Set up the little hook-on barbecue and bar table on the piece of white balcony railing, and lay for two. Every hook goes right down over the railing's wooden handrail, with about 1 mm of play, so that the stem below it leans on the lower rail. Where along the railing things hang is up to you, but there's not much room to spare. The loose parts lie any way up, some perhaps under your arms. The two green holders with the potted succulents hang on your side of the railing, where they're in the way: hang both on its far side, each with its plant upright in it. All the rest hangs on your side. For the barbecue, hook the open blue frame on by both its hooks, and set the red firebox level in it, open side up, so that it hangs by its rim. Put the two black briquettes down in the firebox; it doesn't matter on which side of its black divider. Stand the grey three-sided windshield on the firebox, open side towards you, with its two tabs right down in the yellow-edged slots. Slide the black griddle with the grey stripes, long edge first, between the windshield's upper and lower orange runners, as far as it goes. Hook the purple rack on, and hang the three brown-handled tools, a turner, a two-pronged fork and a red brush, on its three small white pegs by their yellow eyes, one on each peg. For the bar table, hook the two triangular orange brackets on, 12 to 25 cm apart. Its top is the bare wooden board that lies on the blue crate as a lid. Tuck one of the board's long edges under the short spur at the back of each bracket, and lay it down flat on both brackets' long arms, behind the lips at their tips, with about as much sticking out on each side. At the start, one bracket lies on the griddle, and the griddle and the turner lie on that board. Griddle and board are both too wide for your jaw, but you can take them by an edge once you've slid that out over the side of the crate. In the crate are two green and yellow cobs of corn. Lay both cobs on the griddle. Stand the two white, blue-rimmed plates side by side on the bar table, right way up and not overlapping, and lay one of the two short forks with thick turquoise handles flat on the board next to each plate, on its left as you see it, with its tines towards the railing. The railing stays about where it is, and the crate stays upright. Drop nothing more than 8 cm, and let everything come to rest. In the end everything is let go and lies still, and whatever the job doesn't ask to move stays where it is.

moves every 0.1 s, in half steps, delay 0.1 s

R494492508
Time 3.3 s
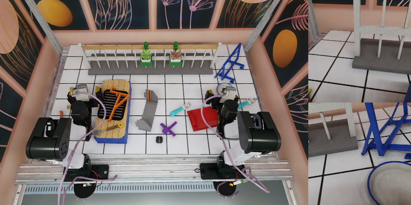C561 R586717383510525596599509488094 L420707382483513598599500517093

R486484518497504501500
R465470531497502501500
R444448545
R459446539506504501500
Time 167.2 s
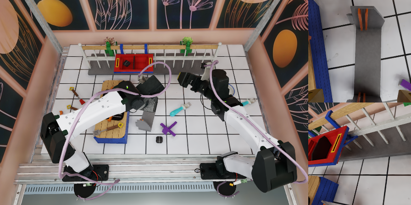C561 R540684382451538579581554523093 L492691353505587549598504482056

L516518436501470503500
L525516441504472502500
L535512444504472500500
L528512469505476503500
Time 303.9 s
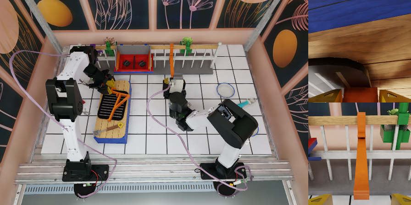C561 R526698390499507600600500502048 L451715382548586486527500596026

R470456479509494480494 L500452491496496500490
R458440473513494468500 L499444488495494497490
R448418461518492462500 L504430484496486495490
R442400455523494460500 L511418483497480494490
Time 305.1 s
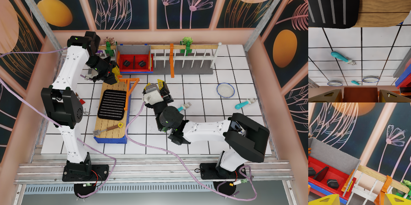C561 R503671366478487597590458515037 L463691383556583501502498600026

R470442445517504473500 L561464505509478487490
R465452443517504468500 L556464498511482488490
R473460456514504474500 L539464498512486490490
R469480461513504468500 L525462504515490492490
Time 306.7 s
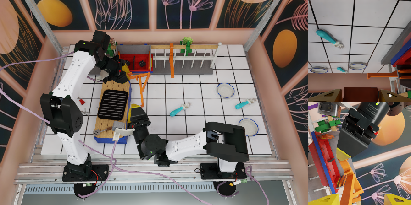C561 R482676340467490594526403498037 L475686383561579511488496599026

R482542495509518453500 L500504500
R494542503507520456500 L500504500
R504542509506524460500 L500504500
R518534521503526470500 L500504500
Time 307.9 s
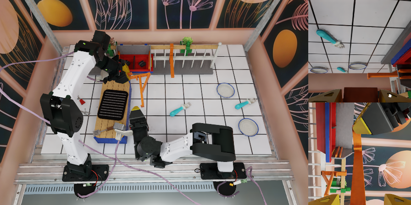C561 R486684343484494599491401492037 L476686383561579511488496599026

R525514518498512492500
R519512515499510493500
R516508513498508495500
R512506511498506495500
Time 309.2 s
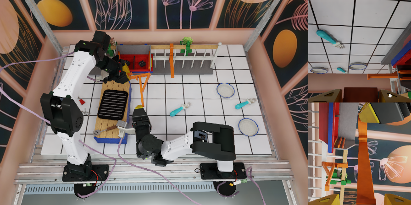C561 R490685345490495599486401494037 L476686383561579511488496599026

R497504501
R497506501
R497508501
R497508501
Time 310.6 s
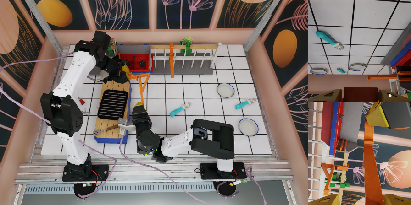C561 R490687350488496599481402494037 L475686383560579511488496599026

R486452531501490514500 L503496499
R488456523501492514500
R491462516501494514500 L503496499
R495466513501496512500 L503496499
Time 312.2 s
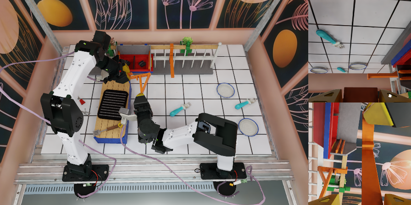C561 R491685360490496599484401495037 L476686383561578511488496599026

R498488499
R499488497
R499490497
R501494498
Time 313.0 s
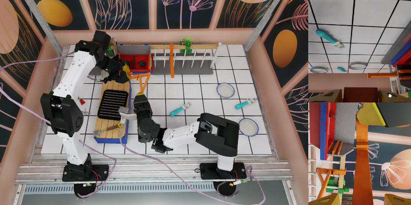C561 R491684359489496599486401495037 L476686383561578511488496599026

R500500500500500500470
R500500500500500500486
R500500500500500500492
R500502500500500500492
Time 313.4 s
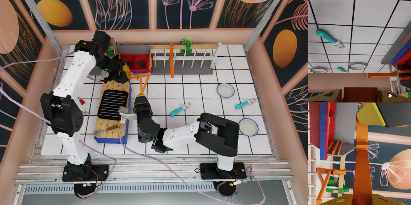C561 R491684359489496599486401495015 L476686383561578511488496599026

R500500500500500500492
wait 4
L500502500500500500515
L499502502500500500515
L498502499500500500512
hold
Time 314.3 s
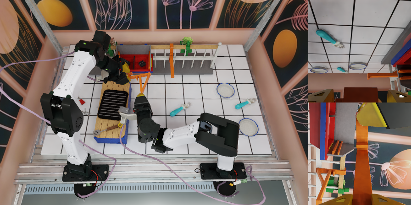C561 R491684359489496599486401495015 L476686383561578511488496599039

L500500500
L500502500
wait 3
L500502500
L491492495
L482482491496500500500
L472472489
L467464489496500500500
L460462490
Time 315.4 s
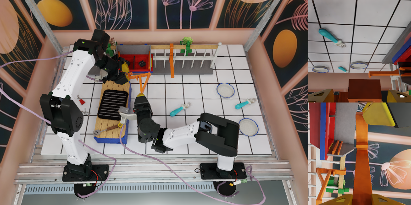C561 R491684359489496599486401495015 L474683382561579511488496599040

R500502500 L460464485494500499500
R512498499498500504490 L473472490496504498500
R524494502496498507490 L485484494498504499500
R544484503496498516490 L495498497496506498500
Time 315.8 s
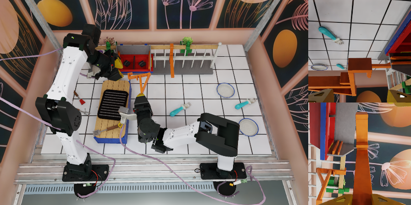C561 R491683359489496599487401495015 L469676382560579513487493599040

R561484505495498522490 L498504499495504497500
R574486510492500528490 L497506501495502497500
R578488512489500533490 L497504501
R557498508491498525490 L497504501
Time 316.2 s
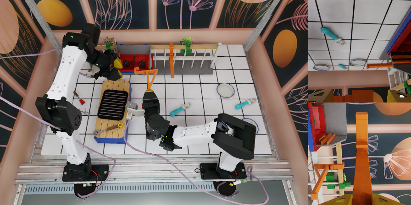C561 R500676361489496599501400496016 L469676381560579512488494599040

R557504508490498527490
R562512508489498528490
R554518509490498522490
R563512509491500529490
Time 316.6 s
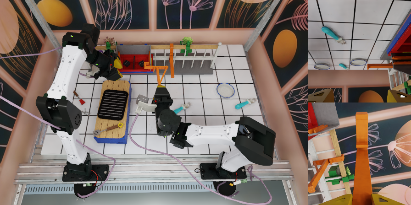C561 R511672362491497600519402499016 L468677382561579511489495599040

R568512509489498533490
R554520506489498524490
R560520507489498528490
R560524507489498533490
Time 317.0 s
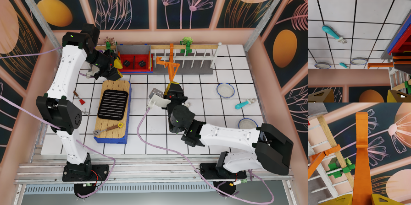C561 R521669364493497600534406500016 L468676381561579510489496599040

R570534508489498537490
R574528510488500544490
R564530512489498546490
R554534513488496548490
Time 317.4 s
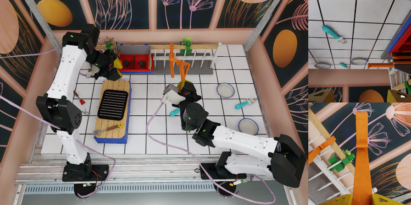C561 R534667366495498600556417501016 L468676381561578510489496599040

R546542520488494548490
R540544526488494548490
R534544534488492548490
R530544541489492551490
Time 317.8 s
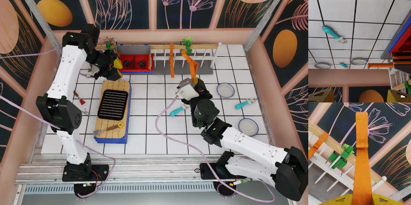C561 R543668369496499600573432502016 L468676381561578510489496599040

R525540550490492552490
R522540557492492553490
R520532565495492552490
R520514568502492556490
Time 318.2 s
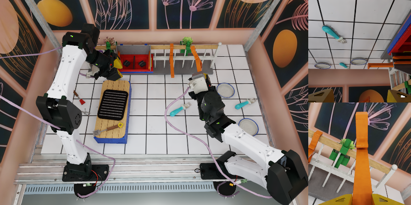C561 R552674378497504600589454504016 L468676381561578510489496599040

R526494571507492558490
R529480572511494560490
R531478573513494557490
R531484573516496551490
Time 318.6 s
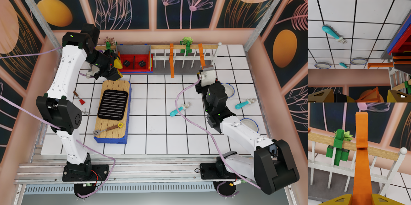C561 R560679388498508600597477504016 L468676381561578510489496599040

R516486551514494537490
R513494552513496530490
R515490553515498524490
R513488548516498517490
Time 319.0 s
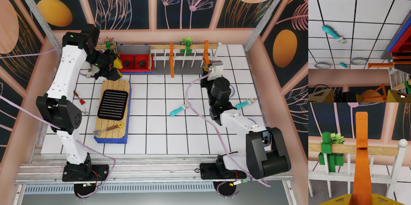C561 R565683396497509600600495503016 L468676381561578510489496599040

R514492546512500511490
R505490541514500508490
R503490545513500505490
R503490536512502502490
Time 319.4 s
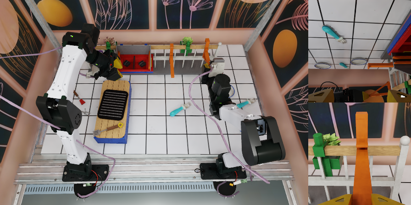C561 R567686401497509600600500503016 L468676381561578510489496599040

R504492527511502501490
R504490522511502501490
R504494522509502500490
R504498522506502501490
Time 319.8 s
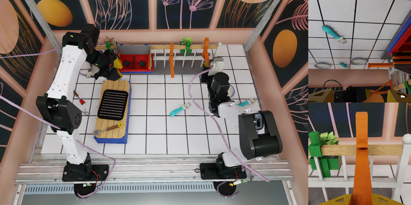C561 R567687404497510600600500503016 L468676381561578510489496599040

R502500522504502500490
R501502523
R502504522
R504504518
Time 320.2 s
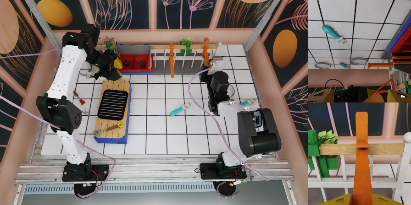C561 R567689406497511599600500503016 L468676381561578510489496599040

R504494514507502499490
R504488514509502500490
R502488513509502500490
R502488513509502500490
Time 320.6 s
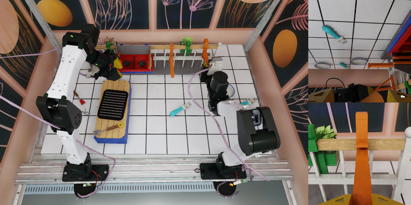C561 R567691407498512599600500502016 L468676381561578510489496599040

R503488511509502500490
R503488506507502499490
R503488504
R501492503
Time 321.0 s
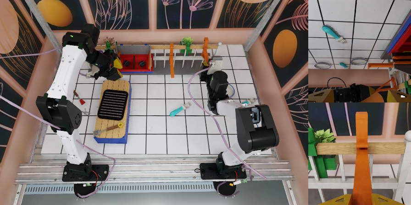C561 R567690408498510599600500502016 L468676381561578510489496599040

hold
hold
R500506500
R501504498
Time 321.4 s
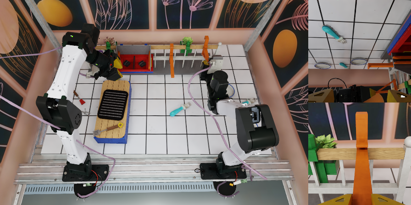C561 R567689408498508600600500502016 L468676381561578510489496599040

R501504498
R501504498
R501504498
hold
R501504498
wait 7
R500512500
R502518501
R503524504
R503530504
R504526505
R505522503
R504518500
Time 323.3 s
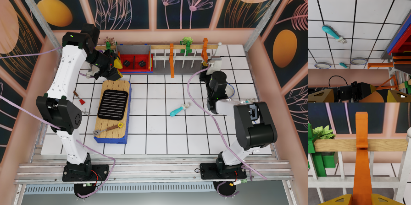C561 R567692409498510599600500502016 L468676381561578510489496599040

R503518499
R502514496
R502514496
R502514496
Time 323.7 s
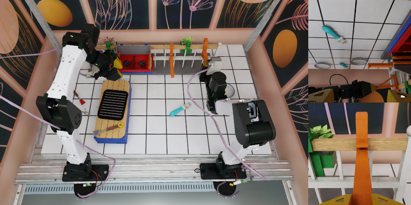C561 R567693410498509600600500502016 L468676381561578510489496599040

R502514496
R502512496
R502512496
R502512496
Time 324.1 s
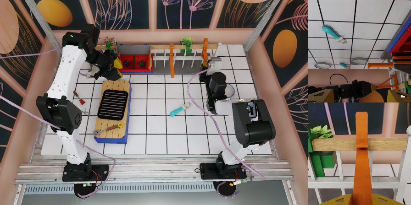C561 R567694410498508600600500502016 L468676381561578510489496599040

R502510496
R501504498
hold
R498496499
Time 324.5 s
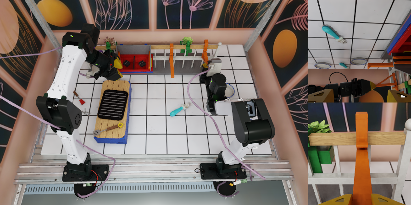C561 R568695409499509600600500501016 L468676381561579510489496599040

hold
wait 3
R498504499
R498508499
R497518501497500501490
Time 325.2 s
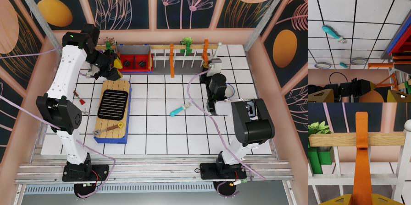C561 R568695409499508600600500501016 L468676381561578510489496599040

R496528503
R497534501
R497532501496500500490
R498524499
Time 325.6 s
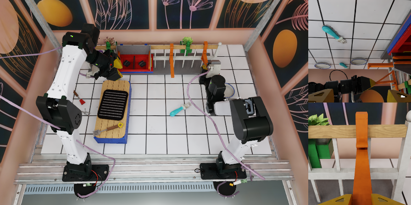C561 R568699409499510600600500501016 L468676381561579510489496599040

R497516501
R497520496496500500490
R498524495493500501490
R498526492491500500490
